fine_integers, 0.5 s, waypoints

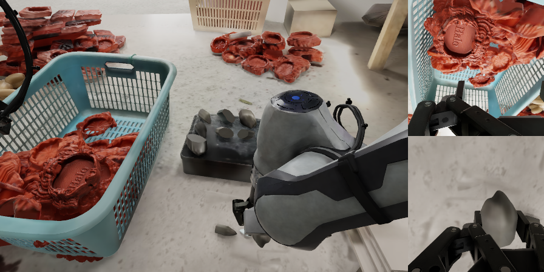R 315 -107 109, 0 0 -100, 9 100 0, 44. L 344 366 390, 47 1 -88, -2 100 0, 88. Camera -4 36 672, 75 -4 -66, -5 -100 0
31522,-10697,10860,-1400,-31382,18,4369,34434,36552,39015,-222,26534,69,8840

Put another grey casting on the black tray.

42077,-8277,14781,-10446,-29652,-41,363,34434,36550,39020,-221,26533,69,8840
